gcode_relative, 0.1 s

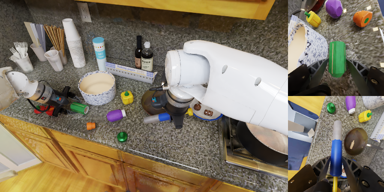R 472 -36 177, 29 5 -96, 93 23 29, 27. L 539 428 29, 35 -43 -83, -89 13 -44, 49. Camera 87 -15 668, 68 15 -72, 21 -98 0

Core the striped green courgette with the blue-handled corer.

T1 G91 G1 X0.0 Y0.0 Z0.0 A0.0 B0.0 C0.0 S0.0
T2 G91 G1 X-5.5 Y-4.7 Z10.6 A-0.4 B0.2 C0.3 S7.5
